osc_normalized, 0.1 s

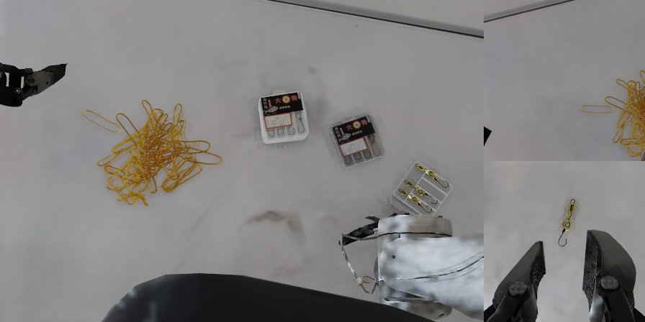R 268 -201 73, 3 -17 -98, -99 -16 0, 29. L 458 340 233, 80 -24 -55, -28 -96 0, 120. Camera 175 6 1032, 23 4 -97, 17 -98 0

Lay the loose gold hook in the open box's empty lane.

[-0.006, -0.001, -0.016, -0.029, 0.000, -0.038, 0.53, 0.000, 0.000, 0.000, 0.000, 0.000, 0.000, -1.00]
